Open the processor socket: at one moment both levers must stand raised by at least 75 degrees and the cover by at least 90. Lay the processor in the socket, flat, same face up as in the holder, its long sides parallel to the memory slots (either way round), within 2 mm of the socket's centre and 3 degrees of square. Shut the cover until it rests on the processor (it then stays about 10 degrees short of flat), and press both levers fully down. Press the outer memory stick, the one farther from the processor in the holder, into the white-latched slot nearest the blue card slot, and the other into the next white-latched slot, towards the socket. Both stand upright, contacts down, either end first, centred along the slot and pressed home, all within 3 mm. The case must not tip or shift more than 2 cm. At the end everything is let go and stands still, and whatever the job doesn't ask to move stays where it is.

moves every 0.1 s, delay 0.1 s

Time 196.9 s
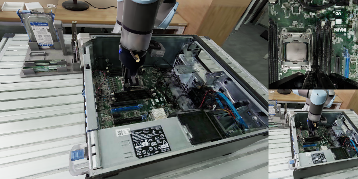C547 R505592333500600500525500403001

R500506500
R500503500
R500498501
R500493500
R495475503
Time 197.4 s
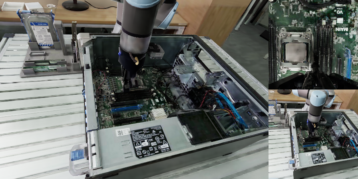C547 R505593334500600500525500403000

R489460504
R481448506500499500514
R478448505500498500505
R474449505500498500509
R473451505
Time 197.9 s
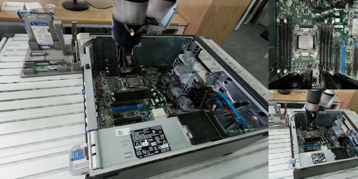C547 R499575336500600500527500404010

R468455507500499500506
R465459508
R459464509
R457467509
R454469510
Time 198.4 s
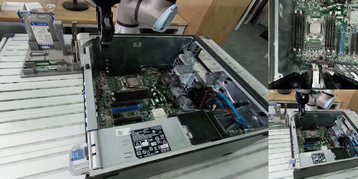C547 R483556340500600501528500404012

R454469510
R470480507
R487491503
hold
hold
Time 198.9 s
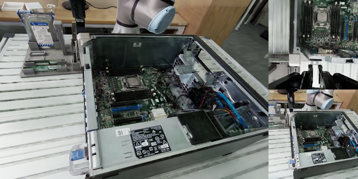C547 R470547343500600500528500404012

hold
R494505499
R476520497
R452541497
R433560502
R425571510
R427574520
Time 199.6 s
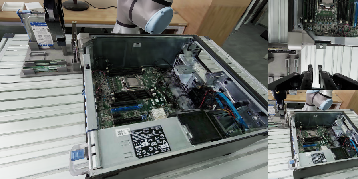C547 R452562342500600500528500404012

R436570527
R452558528
R470538521
R488517510
R497504503
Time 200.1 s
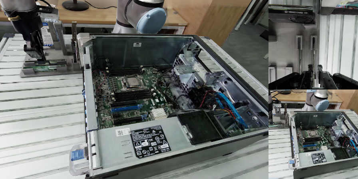C547 R429588352500600500528500404012

hold
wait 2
R500506500
R501511500
R501515500
R501514500
